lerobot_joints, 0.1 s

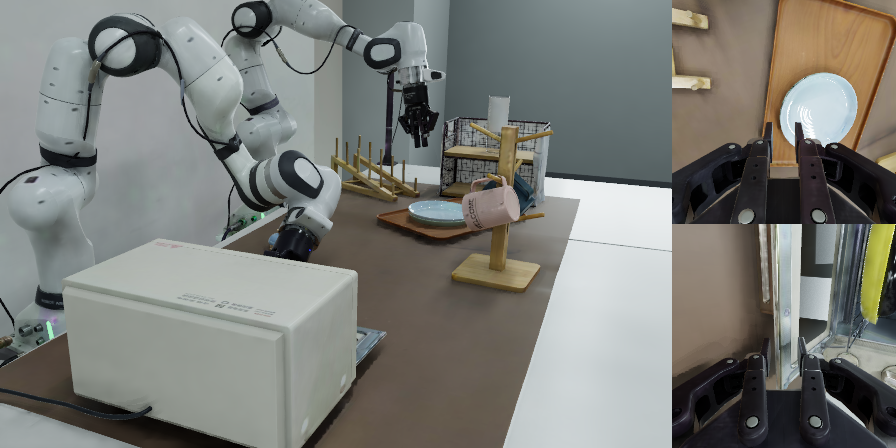R joints 23 15 6 -128 -50 99 61, 439 -377 31, 0 -84 -54, -2 -54 84, 29. L joints -10 -21 12 -134 -5 125 -60, 483 479 203, 18 -11 -98, 92 -33 21, 23. Camera 999 -1325 537, -38 87 -30, 92 40 0
{"right_j1.pos": 22.6, "right_j2.pos": 15.0, "right_j3.pos": 6.2, "right_j4.pos": -128.3, "right_j5.pos": -49.7, "right_j6.pos": 99.1, "right_j7.pos": 61.1, "right_grip.pos": 33, "left_j1.pos": -9.7, "left_j2.pos": -20.7, "left_j3.pos": 12.0, "left_j4.pos": -134.5, "left_j5.pos": -4.8, "left_j6.pos": 124.9, "left_j7.pos": -59.9, "left_grip.pos": 26}

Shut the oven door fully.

{"right_j1.pos": 22.0, "right_j2.pos": 14.9, "right_j3.pos": 6.0, "right_j4.pos": -128.8, "right_j5.pos": -49.4, "right_j6.pos": 99.9, "right_j7.pos": 60.6, "right_grip.pos": 33, "left_j1.pos": -8.4, "left_j2.pos": -21.9, "left_j3.pos": 10.6, "left_j4.pos": -134.8, "left_j5.pos": -1.5, "left_j6.pos": 123.1, "left_j7.pos": -63.5, "left_grip.pos": 25}
